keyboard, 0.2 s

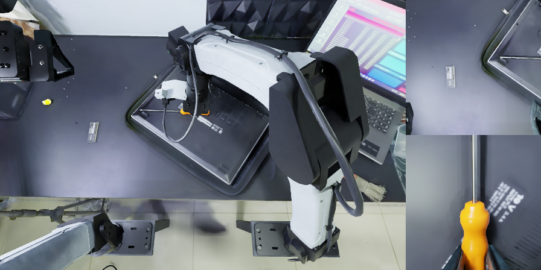R -24 509 289, -11 99 0, 4 1 100, 19. L -273 253 221, 1 89 46, 100 -2 2, 98. Camera 557, 0 93 38, 100 0 0

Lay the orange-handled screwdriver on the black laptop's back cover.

R> w1 x11
